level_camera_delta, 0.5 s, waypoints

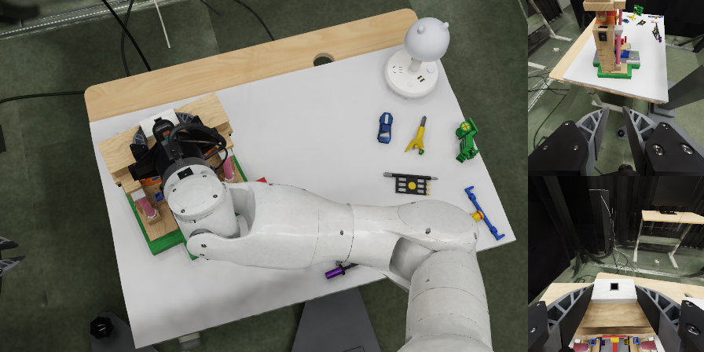R -169 909 391, -38 52 76, 89 0 45, 60. L -431 1008 200, 55 78 30, 48 0 -88, 21. Camera 1230, 0 95 32, 100 0 0

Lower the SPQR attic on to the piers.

R500507499501500500459 L500500500500500500501
